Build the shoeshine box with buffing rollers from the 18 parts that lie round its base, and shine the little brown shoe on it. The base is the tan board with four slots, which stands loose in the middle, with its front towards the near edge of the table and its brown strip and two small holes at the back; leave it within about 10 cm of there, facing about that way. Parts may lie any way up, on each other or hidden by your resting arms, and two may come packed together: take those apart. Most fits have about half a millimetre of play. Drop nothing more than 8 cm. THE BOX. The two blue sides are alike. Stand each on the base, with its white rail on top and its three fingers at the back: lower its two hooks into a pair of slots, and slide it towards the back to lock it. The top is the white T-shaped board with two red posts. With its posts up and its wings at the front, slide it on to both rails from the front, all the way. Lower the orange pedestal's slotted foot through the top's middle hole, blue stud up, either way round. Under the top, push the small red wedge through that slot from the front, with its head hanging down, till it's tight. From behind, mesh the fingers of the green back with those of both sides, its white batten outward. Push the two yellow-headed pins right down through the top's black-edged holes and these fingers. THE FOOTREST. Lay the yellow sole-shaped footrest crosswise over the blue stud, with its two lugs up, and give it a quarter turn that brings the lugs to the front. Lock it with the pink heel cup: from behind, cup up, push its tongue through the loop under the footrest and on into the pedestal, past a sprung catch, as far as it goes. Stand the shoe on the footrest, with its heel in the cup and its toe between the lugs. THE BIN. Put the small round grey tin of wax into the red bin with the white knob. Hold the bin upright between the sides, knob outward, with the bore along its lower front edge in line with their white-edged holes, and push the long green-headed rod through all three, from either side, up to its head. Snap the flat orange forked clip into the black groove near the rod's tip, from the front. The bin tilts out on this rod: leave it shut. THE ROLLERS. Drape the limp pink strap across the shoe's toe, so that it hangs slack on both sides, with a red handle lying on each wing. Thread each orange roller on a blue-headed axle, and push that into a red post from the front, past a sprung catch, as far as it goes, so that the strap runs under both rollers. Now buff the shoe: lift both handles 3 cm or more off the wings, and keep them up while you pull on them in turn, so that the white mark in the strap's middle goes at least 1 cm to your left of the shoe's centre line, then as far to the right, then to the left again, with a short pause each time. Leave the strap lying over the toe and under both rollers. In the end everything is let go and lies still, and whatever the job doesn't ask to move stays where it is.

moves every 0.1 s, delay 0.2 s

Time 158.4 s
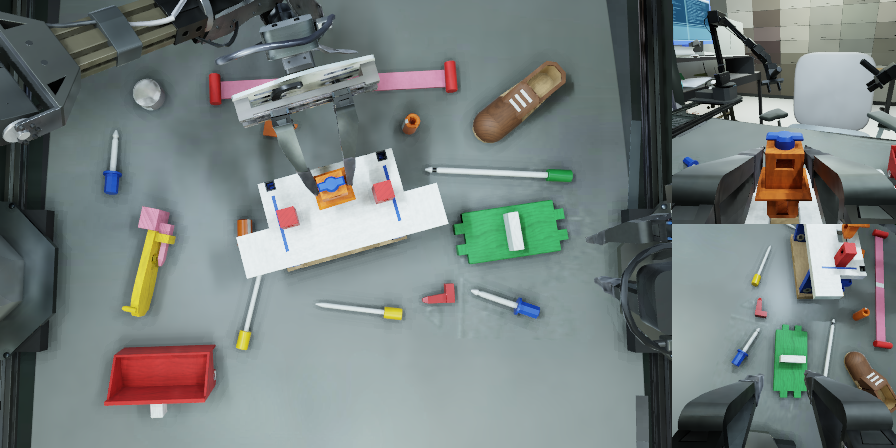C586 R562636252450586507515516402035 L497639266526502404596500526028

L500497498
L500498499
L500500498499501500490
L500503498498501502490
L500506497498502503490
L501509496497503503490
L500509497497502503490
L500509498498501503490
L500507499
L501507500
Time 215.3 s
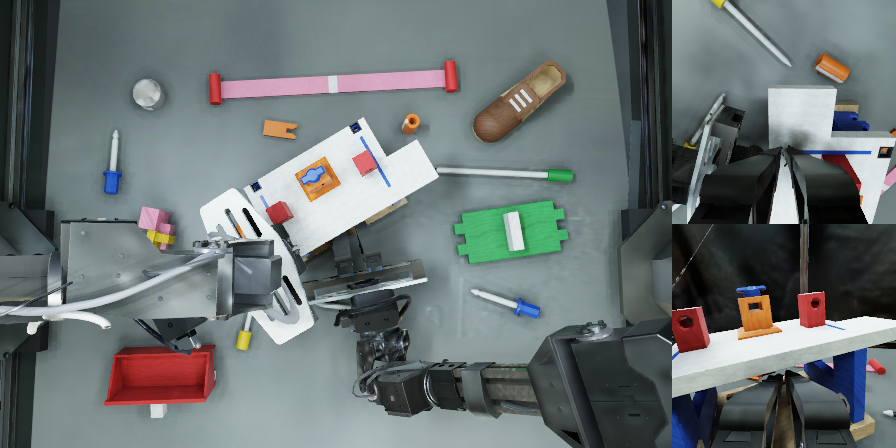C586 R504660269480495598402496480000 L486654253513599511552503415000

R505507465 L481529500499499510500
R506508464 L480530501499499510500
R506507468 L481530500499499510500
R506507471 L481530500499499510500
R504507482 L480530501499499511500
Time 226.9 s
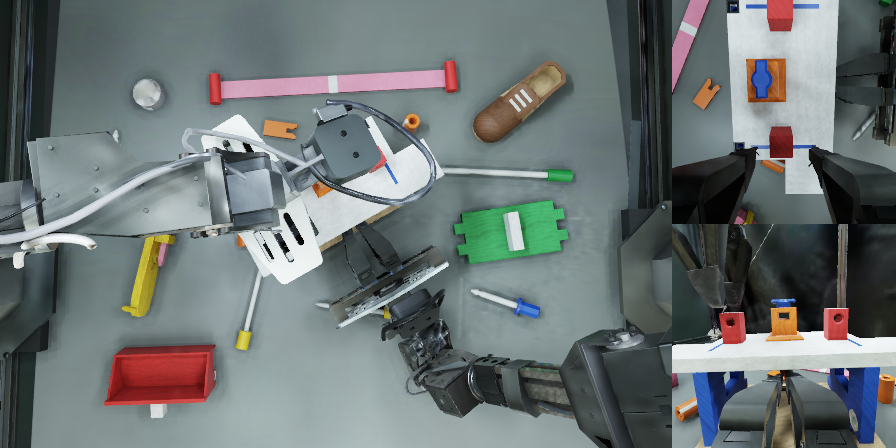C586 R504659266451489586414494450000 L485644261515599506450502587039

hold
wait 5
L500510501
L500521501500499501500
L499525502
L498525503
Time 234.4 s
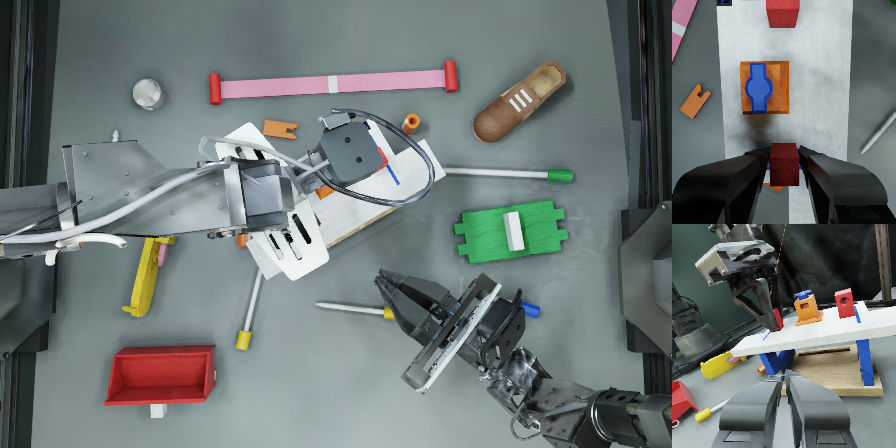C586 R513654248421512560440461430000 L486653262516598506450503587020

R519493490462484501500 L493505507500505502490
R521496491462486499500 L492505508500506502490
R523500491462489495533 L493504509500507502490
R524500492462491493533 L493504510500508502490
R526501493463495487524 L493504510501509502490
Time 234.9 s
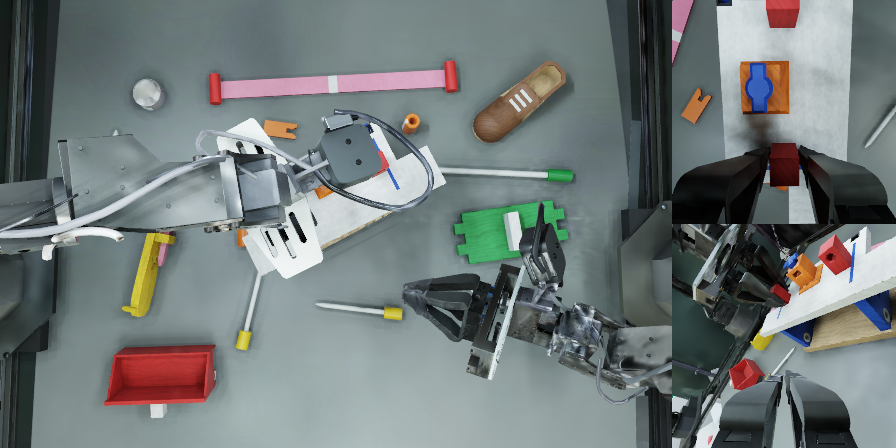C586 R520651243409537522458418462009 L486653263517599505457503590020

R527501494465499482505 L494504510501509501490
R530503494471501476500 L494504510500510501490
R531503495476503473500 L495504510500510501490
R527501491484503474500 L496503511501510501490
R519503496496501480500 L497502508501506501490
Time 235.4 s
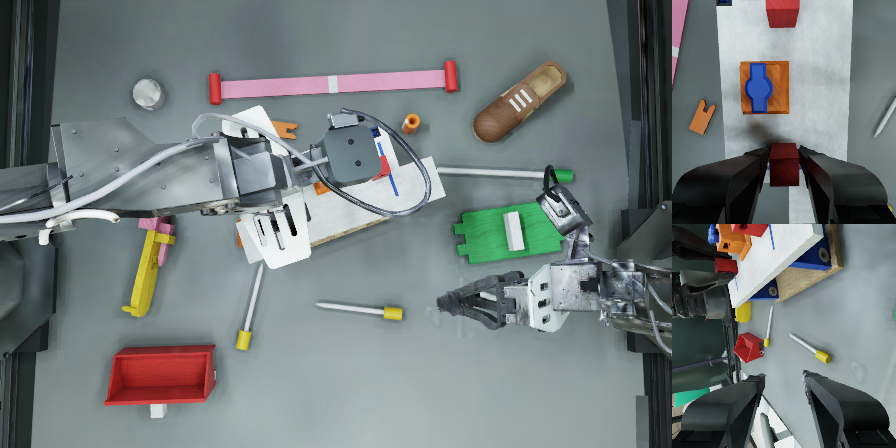C586 R531652240420560497440421506033 L485653265517599503469502595020

R520503498503500479500 L498501509501506500490
R524506498509504472500 L498504509500507501490
R529509498514507465500 L497506510500507502490
R527512501525507466500 L498506509500506502490
R525514505532507469500 L498506508500505502490
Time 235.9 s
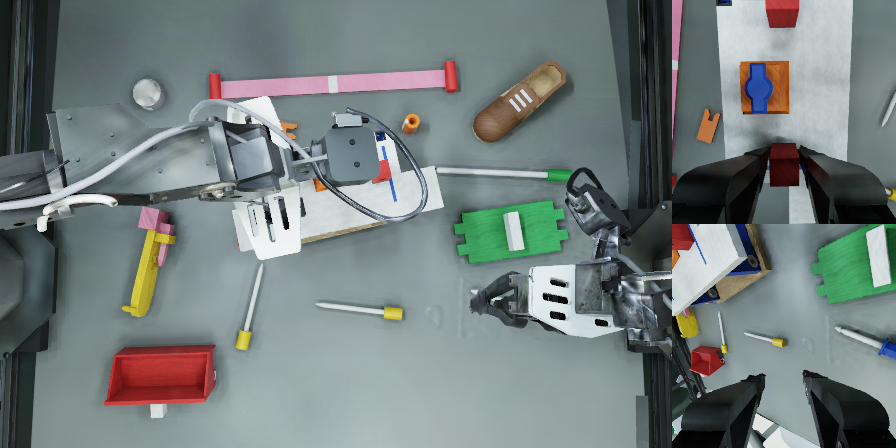C586 R546654237453588500414454520033 L484653267517599501481502598020

R521515506538504475500 L498506508500503501490
R519516506541503479500 L498506508
R516517506542500483500 L497506507
R514517506543497486500 L498506506
R513517507544494489500 L498506506
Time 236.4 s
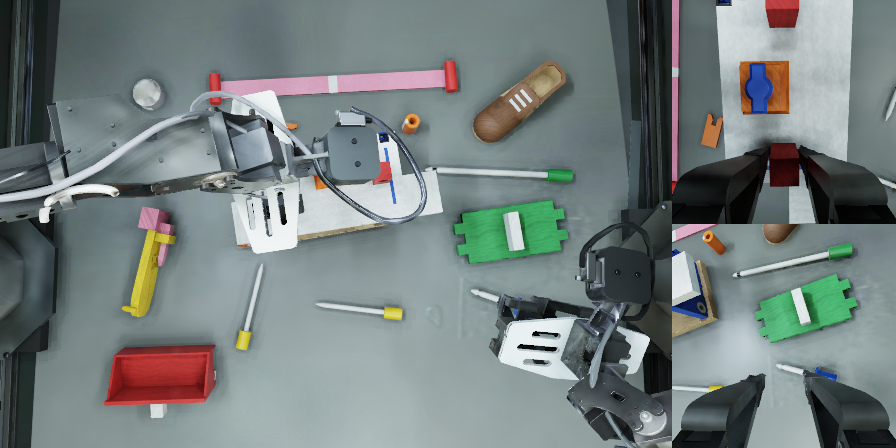C586 R556658240487588546403479514033 L484653268517599500485502599020

R511516505544491491500 L498506506
R511515508543489493500 L498506507
R511516512543487494500 L497506506
R506516517531490495500 L498506507
R503516522520494496500 L498506507
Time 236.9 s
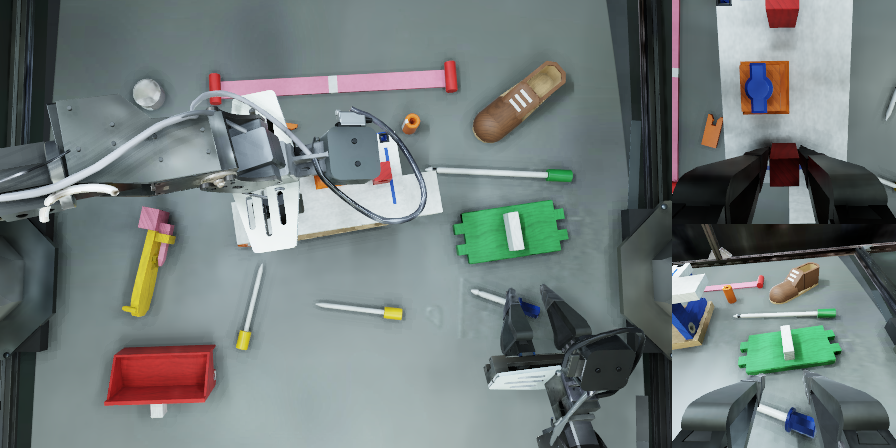C586 R561665243490545589401489495033 L484653268517599500485502599020

R502509518510498498500 L498506506
R503503512506499498500 L498506506
R503498505503499499500 L498506507
R502497502 L497506506
R503497502 L498506507
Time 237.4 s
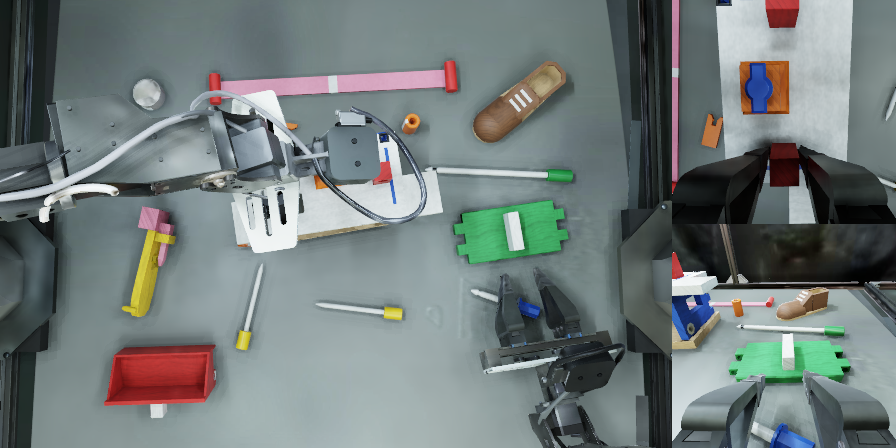C586 R561669248485527595401493486033 L484653268517599500485502599020

R503497502 L498505507
R503497503 L498506506
R503498503 L497506507
R503498503 L498506507
R502498502 L498506507
R502498502 L498505506
R502498502 L498506507
R503497503 L498506506
R503498503 L498506506
R502498502 L498506506
R502498502 L497506506
R502498502 L497506506
R502498502 L498506507
R502498502 L498506506
R502498502 L497506506
R502498502 L498506506
R502498502 L498506507
R501498501 L498506506
L497506506
L498506506
L497506507
L498506507
R501503507 L498506507
R500506514499501499500 L498506506
R500507517 L498506506
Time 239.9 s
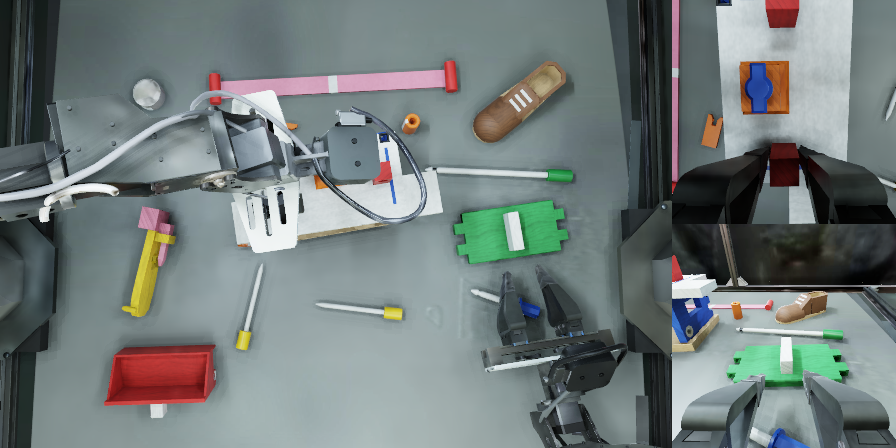C586 R561669248485525596401494486033 L484653268517599500485503599020

R499505516 L498505507
R499503510 L498506506
R500502505 L498506507
R499502501 L498506507
R499501499499500501500 L498506507
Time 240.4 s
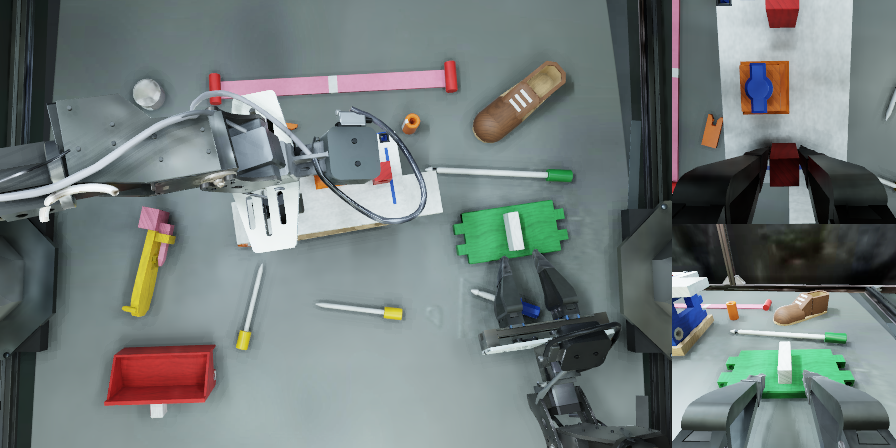C586 R561670253485526595401495486033 L484653268517599500485503599020

R498501498 L498506506
L498506506
L497506507
L498506506
L498506507
L498506507
L498505506
L498506507
R500502505 L499502501500499501490
R499504510500501499500 L499499497499498501490
R500504513 L499499496
R501503514 L499500498
R502502510 L500499498500499500517
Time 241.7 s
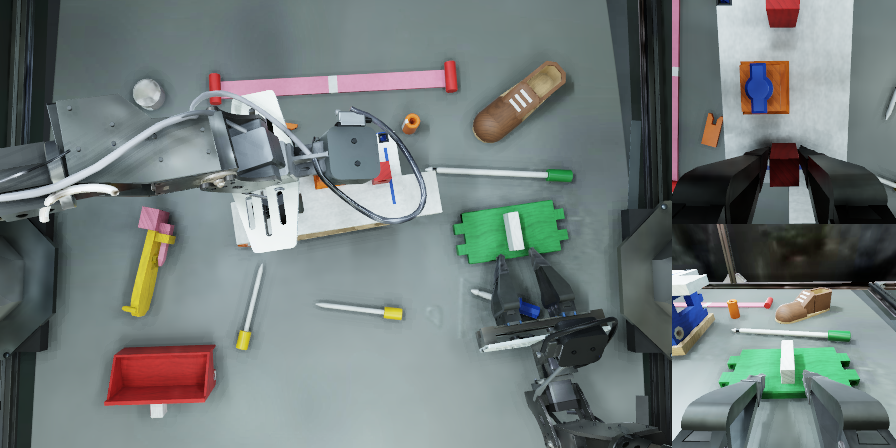C586 R560671255485527595401494486033 L484653268517599500484503599020

R502501506 L500499497500500500517
R502500503 L500499498499500500514
R503500503 L500499498
R503500503 L500500498
R502500503 L500499498
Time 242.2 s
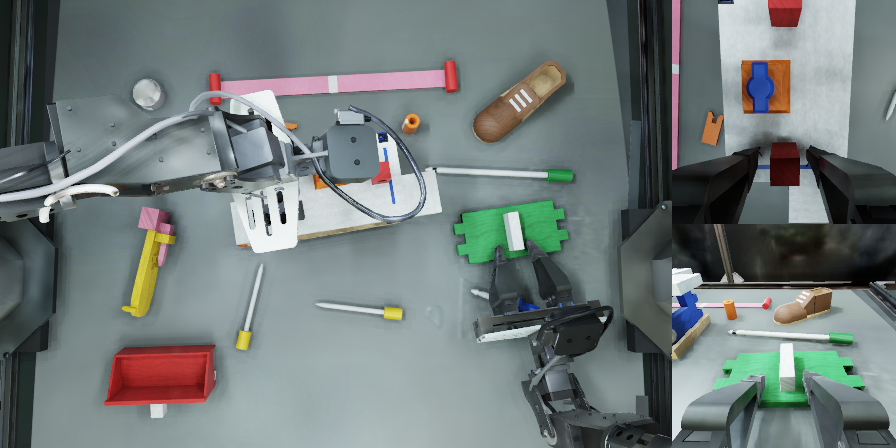C586 R560672257486527595401494487033 L484653268516599500484503599035

R502500503
R502500501
R501499500500500500500
R501499500500500500468 L499487499
R502499501500500500468 L498474499500500499500
R502499501500500499481 L500460496503506497500
R501499501500500499487 L502452492505511497500
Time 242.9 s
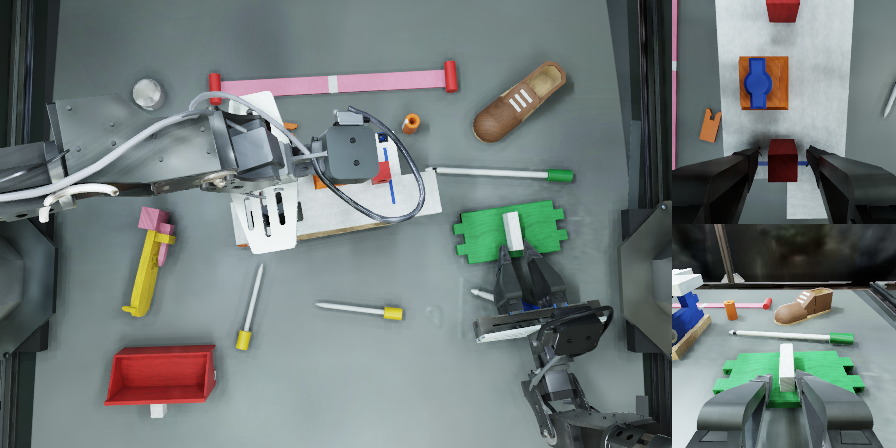C586 R560672257485527595401494487014 L483651267515599499484503599035

R502486501500500499487 L508467488509523500500
R503472502501500499487 L514483483513534503500
R501452503495502506490 L516499482514537507500
R500441504488504512490 L516510483513536510500
R496435504480506521490 L512521488509526510464
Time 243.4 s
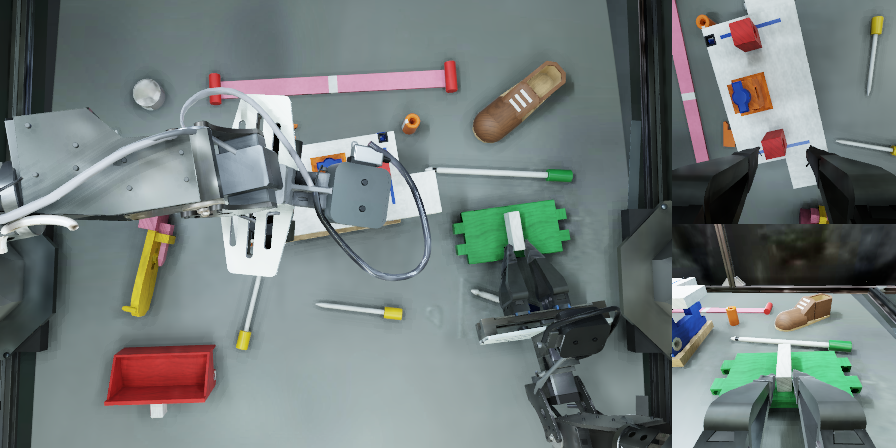C586 R560666256485528595401493487014 L485639264515599506514492599035

R494434506475507527490 L507530492506517509464
R487439513473515523490 L504530497503508505478
R479443520472523516490 L503527499502504502500
R465458530472527502490 L499519499
R456471536472527492490 L498511499
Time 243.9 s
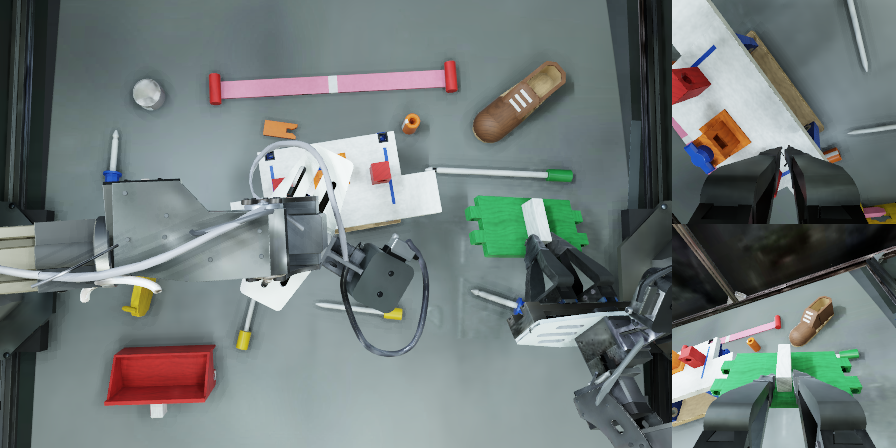C586 R557642259485554583408463508014 L489648260506599513545485588000

R449485540469519487490 L499504501
R446492541466512487490 L501502502500502500500
R443495541465502493490 L500502502
R443495541465495498490 L500502502
R442494541467487504490 L499502502
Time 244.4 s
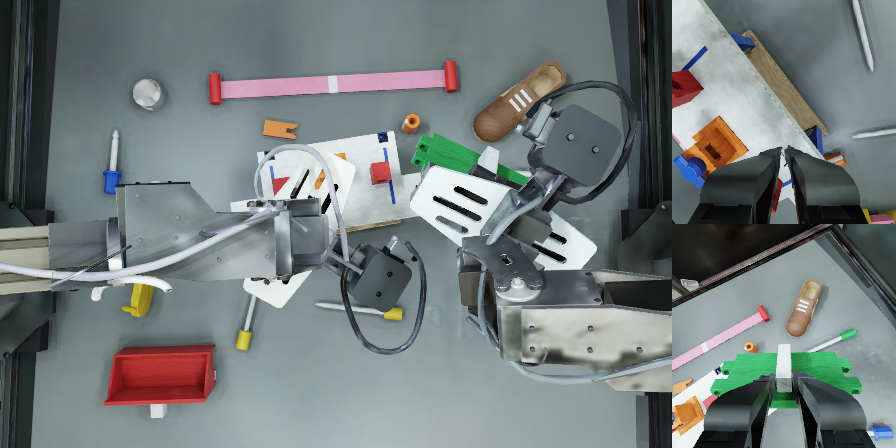C586 R539633273518585549412492547014 L489651260507599514547485587000

R442493541468483509490 L499502502
R442494541472477514490 L499502502
R442496540474473518490 L499502502
R446508536478473518490 L499502502
R451519533481474517490 L499501502
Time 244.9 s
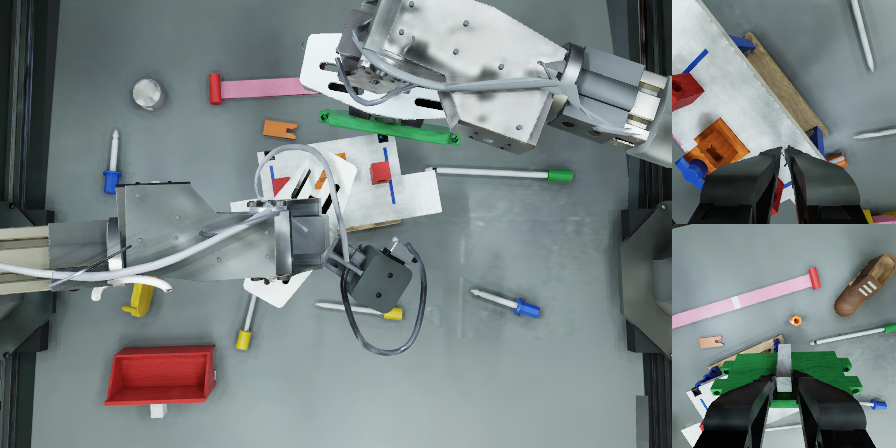C586 R514635290508600504403507522014 L489651260507599514547485587000

R464535522486483510490 L499502502
R476545514490490503490
R484542501494494500490 L499502501
R488536491495495500490 L499502500
R489517485498497503490
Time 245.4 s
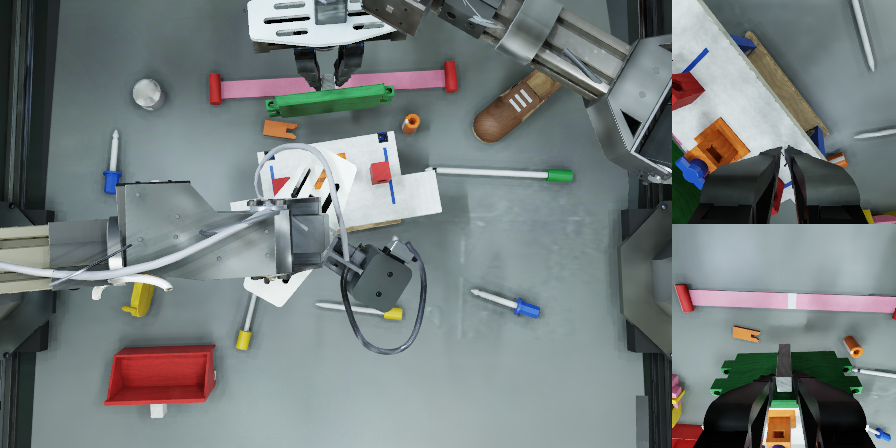C586 R499653302500598478400498494014 L489651260507599514547485587000

R490503479500498504490
R492494484501499504490 L499502501
R492485491502499505490
R495484499502500504490
R497488501501500503490
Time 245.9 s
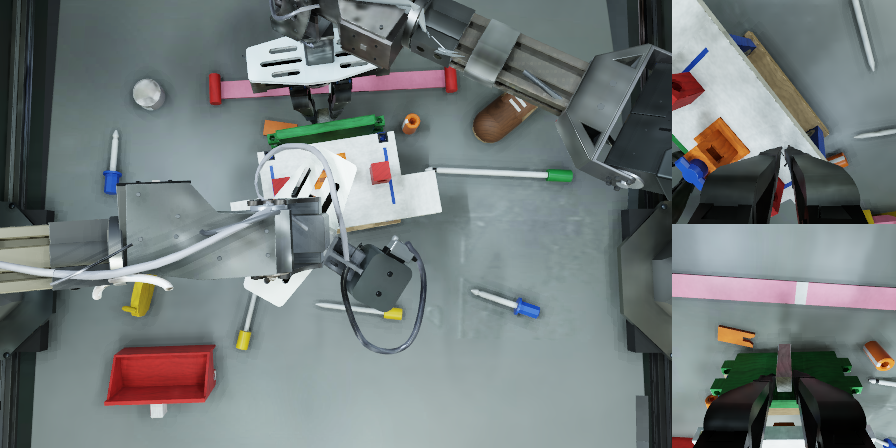C586 R498665296503597474400501491014 L489651260507599514547485587000

R497487502501500503490
R496487502501500503490
R496487501501500503490
R495487502502500504490
R495487502502500504490
R495486502502500504490
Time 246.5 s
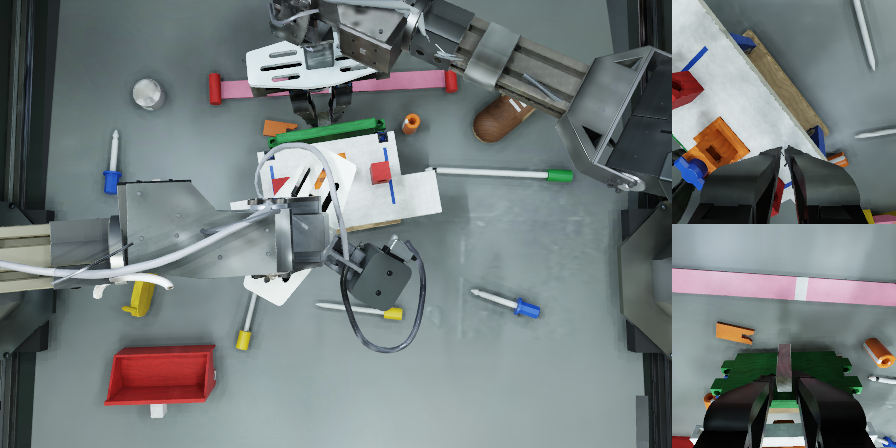C586 R498665295504597474400501491014 L489652260507599514547485587000

R495486503502500504490
R495486502502500504490
R495487502501500504490
R495486502502500504490
R495487501501500504490
R495486501501500504490
R496487501501500504490
R495486501502499504490
R495486502502500504490
R495484502502500504490
R496485502501500504490
R495485502502500504490
R494485502502500504490
R495484502502499504490
R495485502501500504490
R494485501501500504490
R494485502502500504490
R494485501502500504490
R494485502502499505490
R494485503502500505490 L499506498
R494485503502500504490 L498513498
R494484502501499504490 L497514496500500501500
R494484502502499504490 L497512497500500502500
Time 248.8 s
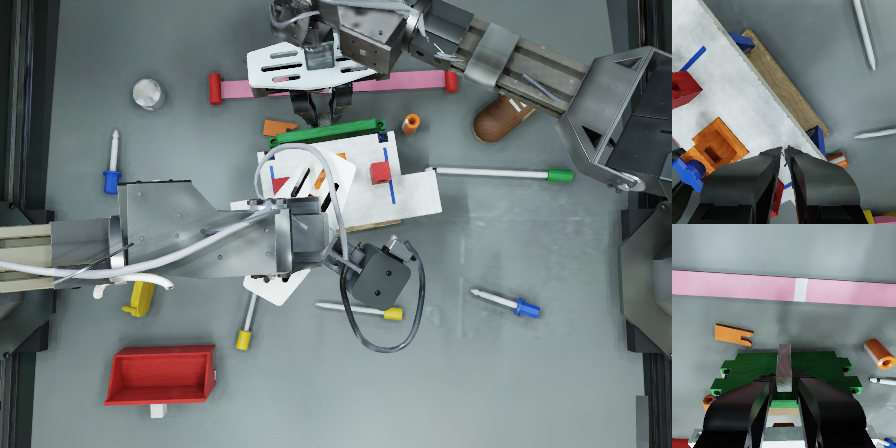C586 R498666295504597474400501491014 L489653260507599514548485587000

R494485502502500505490 L495513496500499504500
R494486502502500505490 L493516496499499504500
R494485503502500504490 L492518496499499505500
R494484502501499504490 L492519496499499506500
R494484502501499505490 L492518496499499505500
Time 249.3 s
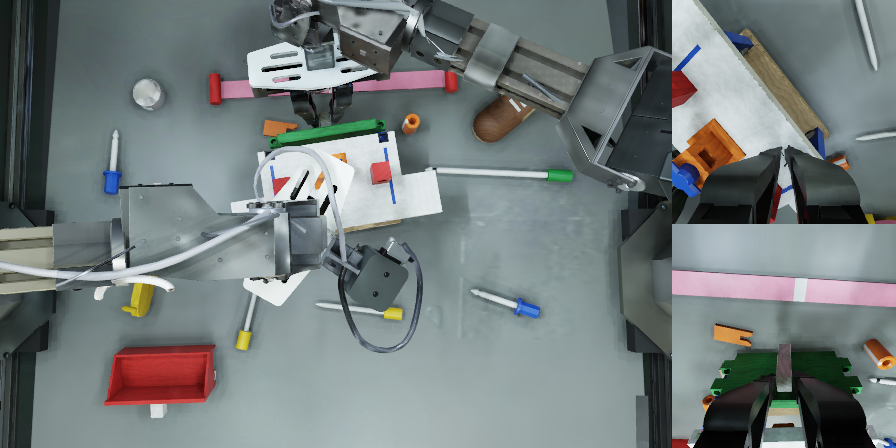C586 R498666295504597474400502491014 L489654260507599514548484587000

R493485502502499505490 L492518496499500505500
R493486502502499504490 L492518496499499505500
R494485502502500504490 L493518496499499505500
R494485503502500505490 L493517496499500505500
R493485503502500505490 L492518496499500505500
R494485502502499504490 L492518496499499505500
R495485501501499504490 L492518496499499505500
R495485502502500504490 L492518496499499505500
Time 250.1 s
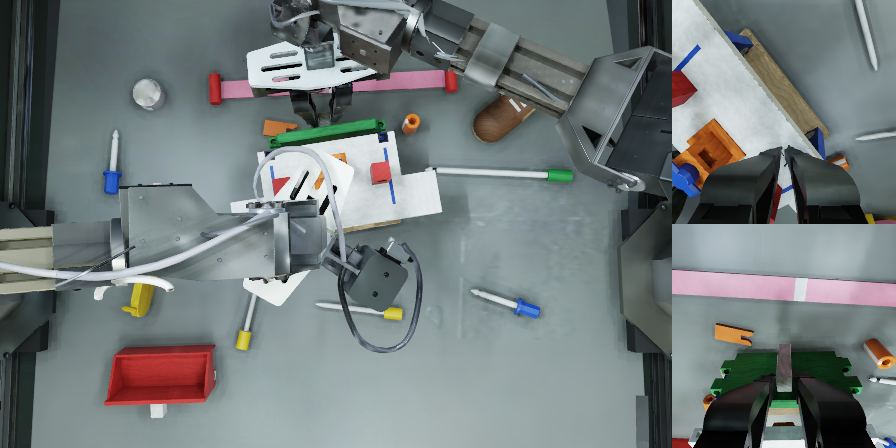C586 R498666295504597474400502491014 L489654260507599514547484587000

R494485503502500505490 L492518496499500505500
R494485502502499504490 L493518496499500505500
R494484502502499504490 L493518496499500505500
R494485501501500504490 L492518496499500505500
R494485503502500505490 L492518496499499505500
R493485502502499505490 L492518496499500505500
R493485502502499505490 L492518496499500505500
R495485502501499504490 L493517495499499505500
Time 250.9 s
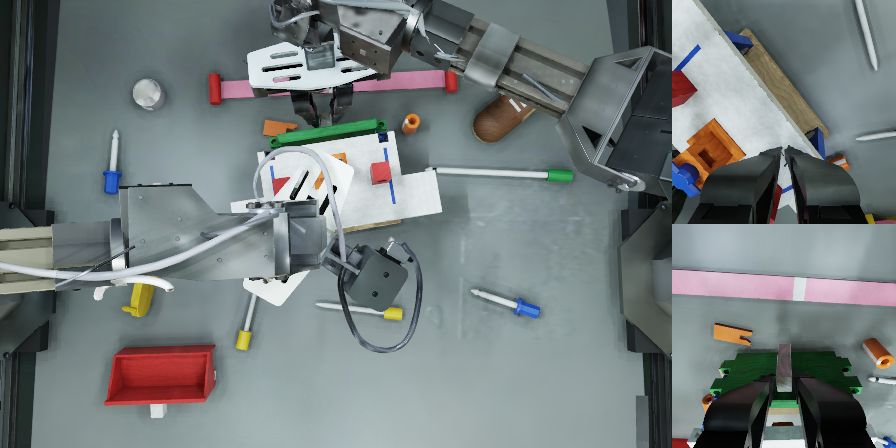C586 R498666295504596474400502491014 L489654260507599514547484587000

R495485502501500504490 L492518496499500505500
R494485502502500505490 L492518496499500505500
R493485502502500505490 L492518496499500505500
R494485502502499504490 L492519496499499506500
R495484501501499504490 L492518496499500505500
R494484503502499504490 L493517496499499505500
R493484502502500505490 L492518495499499505500
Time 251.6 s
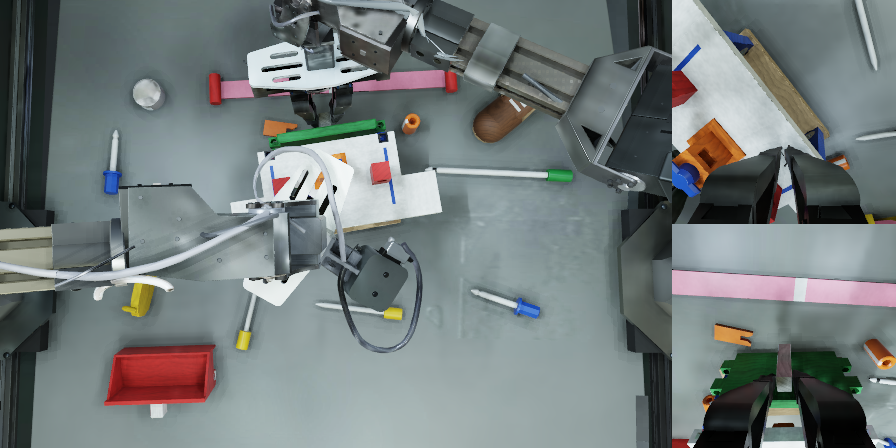C586 R498666295504596474400502491014 L489654260507599514547484587000

R493484502502500505490 L492518495499499506500
R493484502500499505490 L492518496499499505500
R493483501497499505490 L493517496499500505500
R492484500496499505490 L492518496499500505500
R494488498495499504490 L493518495499500505500
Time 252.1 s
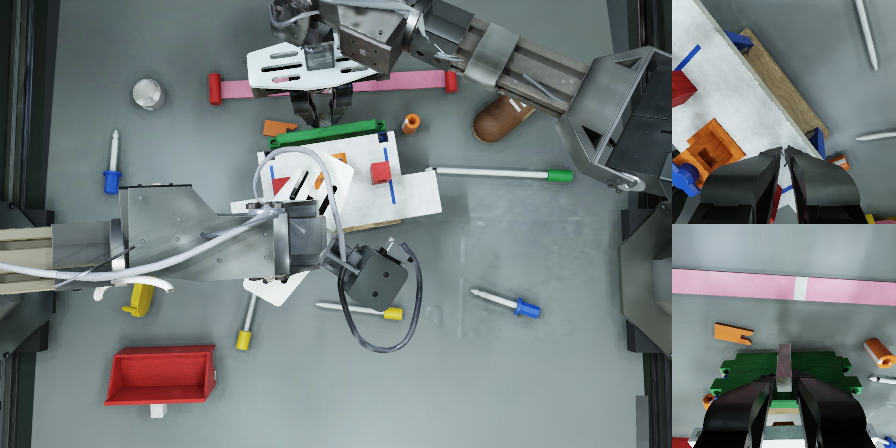C586 R498665294503596472400501491014 L489654260507599514547484587000

R495490500497500503490 L493517496499499505500
R494489499499500503490 L492518496499500505500
R494490498500499503490 L492518495499500505500
R495491497 L492518496499499505500
R495491496 L493517495499500505500
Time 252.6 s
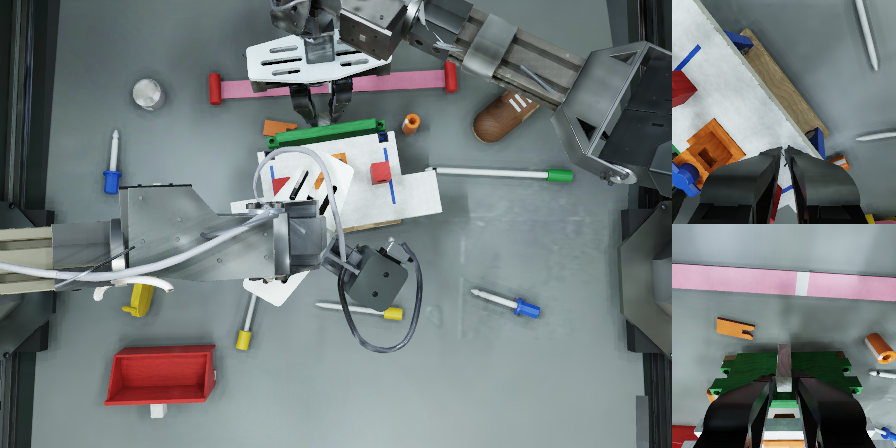C586 R498664294503595468400500491014 L489654260507599514547484587000

R495491497 L492518495499500505500
R495490496 L492518496499500505500
R495489497 L492518496499500505500
R495489497 L492518495499500505500
R495489496 L492518495499500506500
R495489496 L492518496499499505500
R495489496 L493517495499500505500
R495489496 L492518496499500505500
R495489496 L492519496499499506500
R494488496 L492518496499500506500
R495488496 L492518495499500505500
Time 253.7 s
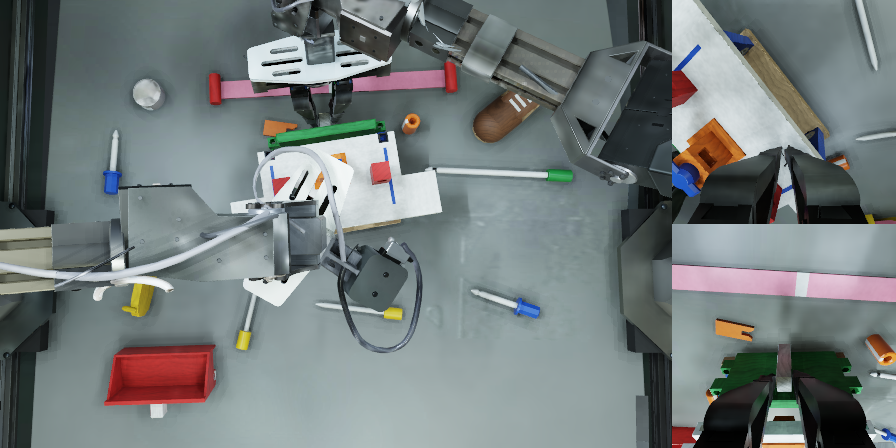C586 R498665294503595468400500492014 L489654260507599514547484587000

R494489496501499503490 L492518496499500505500
R495489497 L493517495499500505500
R495489497 L492518496499500505500
R495489496 L492518496499500506500
R495488496 L493518495499500505500
R495488496 L492518495499500505500
R495489496 L493518495499500505500
R495489497 L492518496499500506500
R495488496 L492518496499500505500
R495489496 L492519496498500506500
R495489496 L493518495499500505500
R495489496 L492519496499499506500
R495489497 L492518496499499505500
R496491497 L493517496499500505500
R497494498 L492518496499500506500
R499496503 L492518496499500506500
R499496505 L492518495499500505500
R500496504 L493518496499500505500
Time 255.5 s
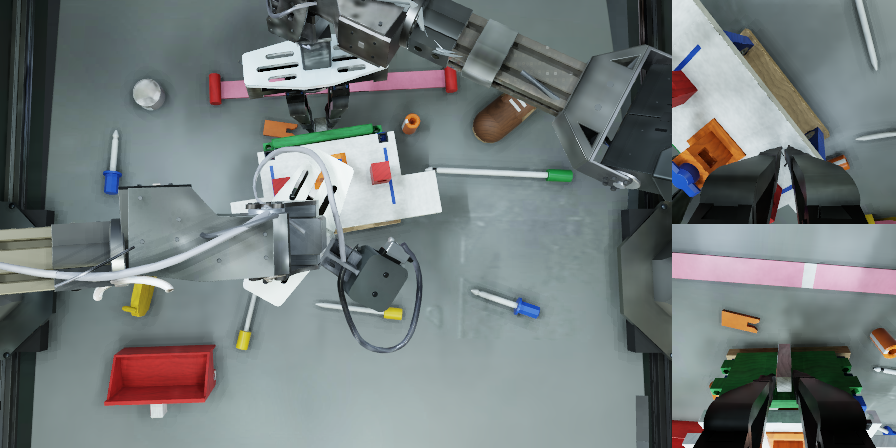C586 R497663292502595468400499490014 L489654260507599514547484587000

R500496501 L492518496499500506500
R500496499501499501490 L492518496499500505500
R500497498 L493518496499499505500
R500497496502498501490 L492518496499500505500
R500497495 L493518496499500505500
R500498494 L492518496498499506500
R500498495 L492518495498500506500
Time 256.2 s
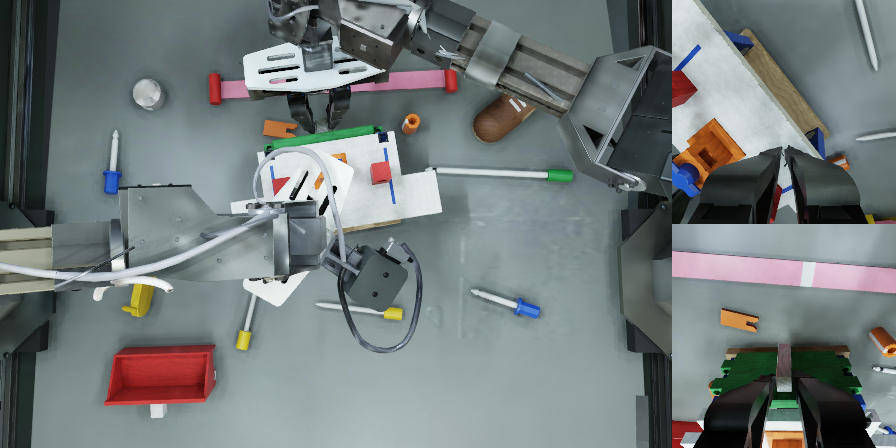C586 R497663292502595469400499490014 L489654260507599514547484587000

R499497493 L492518496499500505500
R499497492 L493518496499499505500
R500497491 L492518496499499505500
R499496492 L492518496499500505500
R499496493500500502490 L492518496499500505500
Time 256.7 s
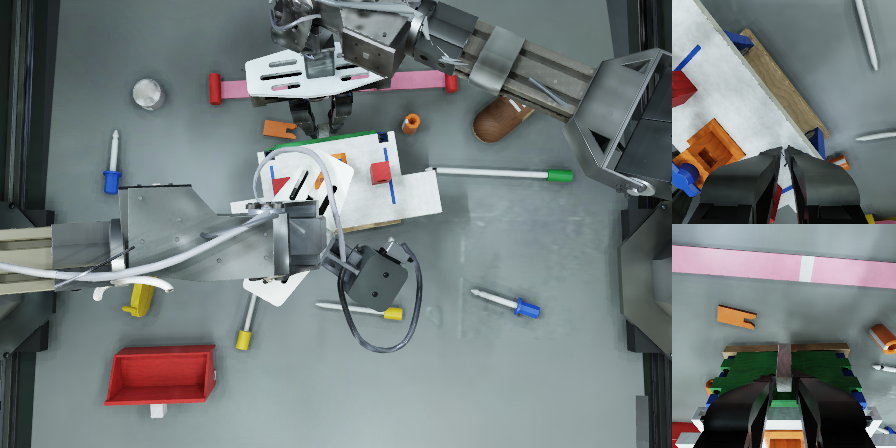C586 R498664290503595470401500490014 L489654260507599514547484587000

R499497492 L492518496499500506500
R498497490 L492518496498500506500
R497497489498499500490 L492518496499499505500
R497496487 L492518496499499505500
R496497484498497500490 L492518496499499505500
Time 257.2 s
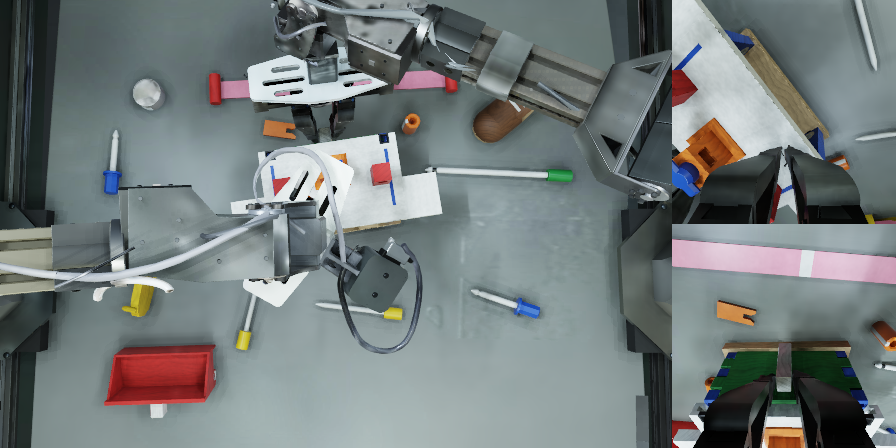C586 R498663289501596471400499490014 L489654260507599514547484586000

R496497484498497500490 L492518496499500506500
R496497482498496500490 L492518496499499506500
R495497479498496500490 L492518496499499505500
R494497478498496500490 L492519496498500505500
R494497475497495500490 L492518496499500505500
R494497475497495500490 L492518496499499505500
R494497476498495500490 L492518496498499506500
R500500500500500500490 L492518496499499505500
L492518496499499506500
L492518496499500505500
L493518496499500505500
R499499497 L495513498499500504500
R499497496 L498507499499500502500
R499497497 L504495494499500500500
R499497496 L509483490500501498500
R498497497 L517488480500501499500
R498497497 L525495473
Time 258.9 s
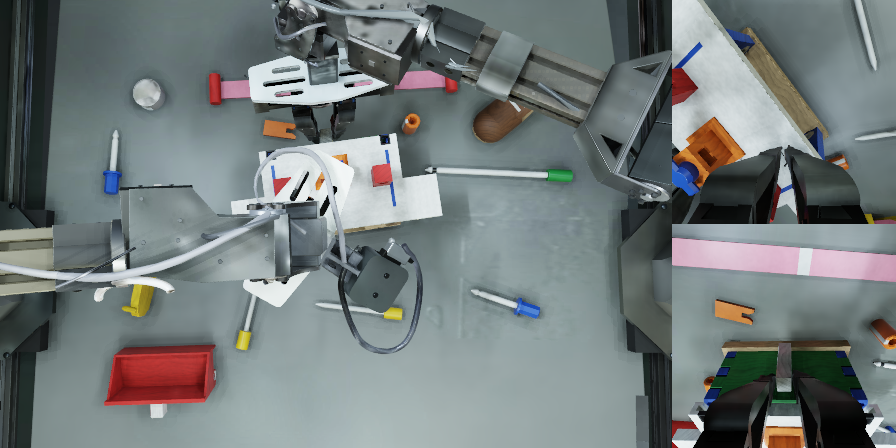C586 R499663289502595470400499491014 L489653260507599514547484587000

R498497497 L525502471
R498498496 L524503474
R498498497 L516507487500499500500
R498498497 L509512497
R498497497 L504510503
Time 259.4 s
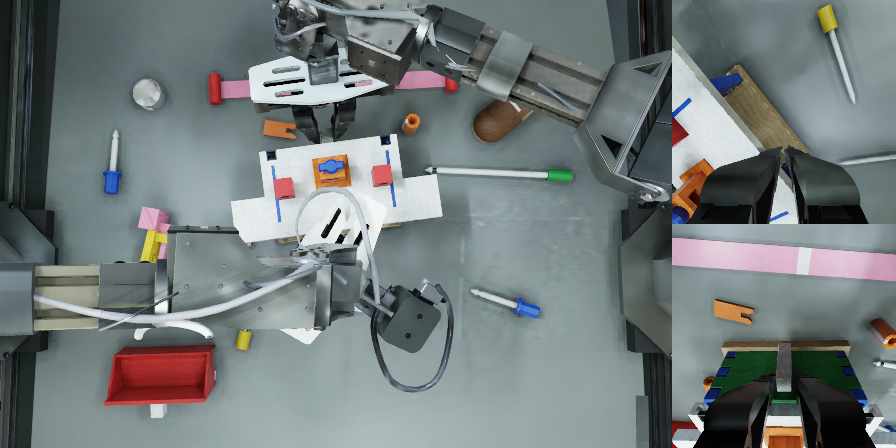C586 R499663289502595470400499491014 L496654251506599514549485586000

R498497497 L503505506
R497498491499498500490 L501498508
R496498487498497500490 L500493510500500498500
R496498483498496500490 L498494512501499499500
R495498481498495500490 L498495515501498499500
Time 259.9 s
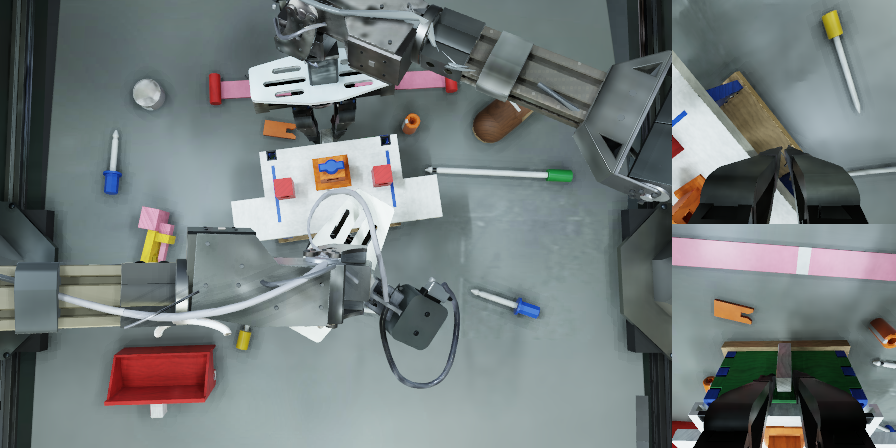C586 R499663289503595470400500491014 L498656252506599514548485586000

R495498479498495500490 L497498516501497500500
R494498475498494500490 L495501521501496501500
R494498475498494500490 L494501524501495501500
R494498473497494500490 L493502529502494501500
R494498474497494500490 L494501528502495501500
R494498473497494500490 L494501528502495501500
R494498474497495500490 L494501528502495501500
R494497474498494500490 L494501528502495501500
R494496483498496501490 L496500519502496501500
R494495491499498502490 L498500510501498500500
R495496498500499502490 L502494502501499498500
R496496504501500502490 L505489495500500497500
R497497503 L502494498501500498500
R498498501500500501490 L500498501501500500500
R498498502 L500498501
R498498501
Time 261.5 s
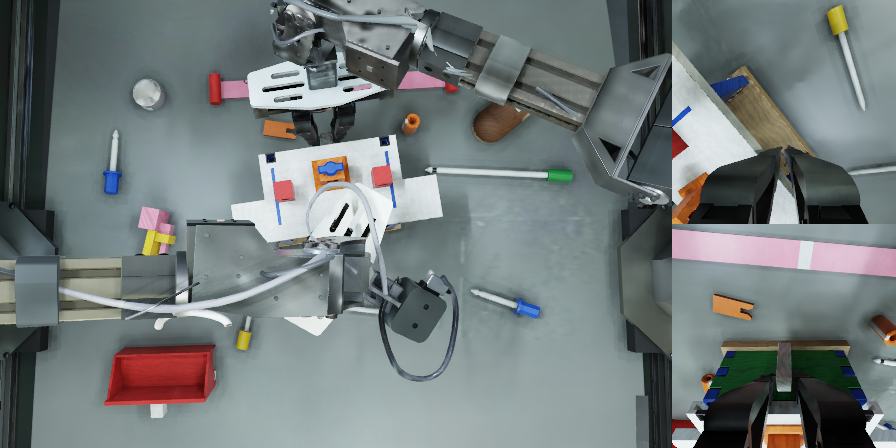C586 R499663288503595470401500490014 L498657253506599514548485586000

R498498502
R499498502 L501498500
R498498502 L501498500
R498498502 L501498500
R498498502 L501498500
R498498501 L501498500
R498498501 L501498500
R498498502 L501498500
R498498502 L501498500
R498498501 L501498500
R498498502 L502498500
R498498501 L502498500
R498498502 L502498501
R498498502 L501498500
R498498502 L502498500
R498498502 L501498500
R498497501 L502498500
R498498501 L502498500
R498498501 L502498500
R498498501 L502498500
R499498502 L502498501
R498498501
R498498502 L502498500
R499500504 L503489490500500498500
R500502505 L505480480500502498500
R500502505 L501469478499507499500
R500501505 L496459477498512500500
R500501505500501501514 L482476476497523502534
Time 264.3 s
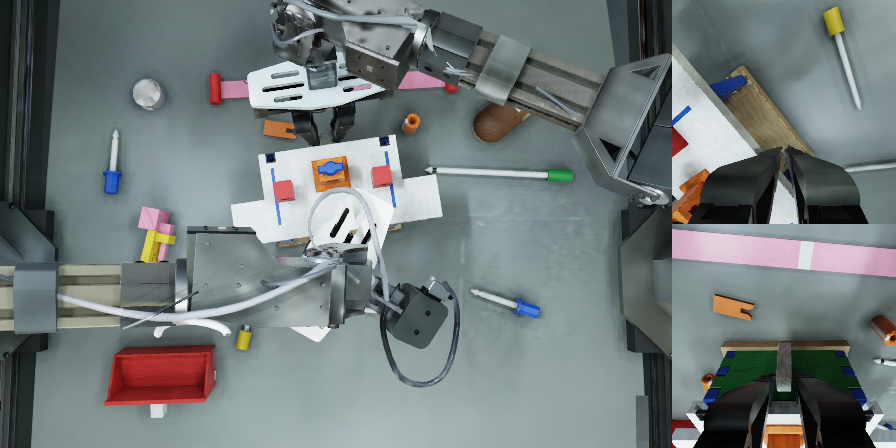C586 R499663288503595470401500490014 L497654249505599514550485585000

R500501505500501500506 L472495471496533504534
R501501505 L465511467495538505524
R501501505 L462516463495540506505
R502494510 L462515463494540504500
R502485514 L462515464494540504500
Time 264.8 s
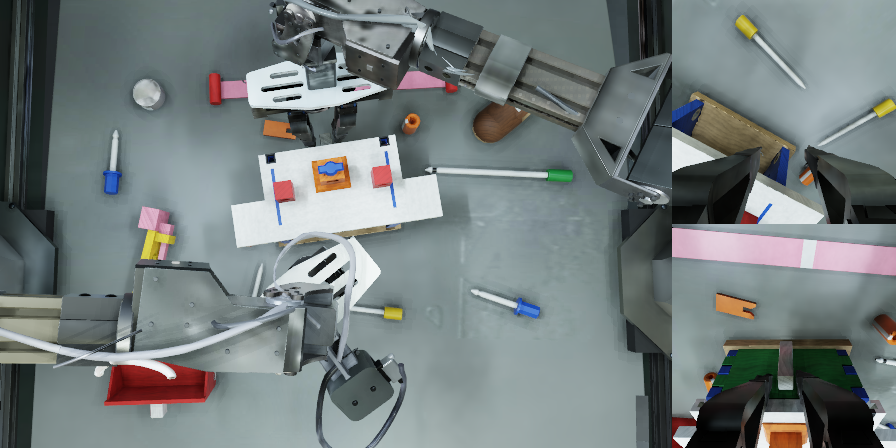C586 R498663288502595470401499490020 L488651241503600508581493558033

R502474517 L462516465494540503500
R503466520 L462517465494539503500
R519463508501501497500 L464524468494535502500
R535465495502499495500 L468530471494531502500
R545465484503498495500 L478533481496518502500
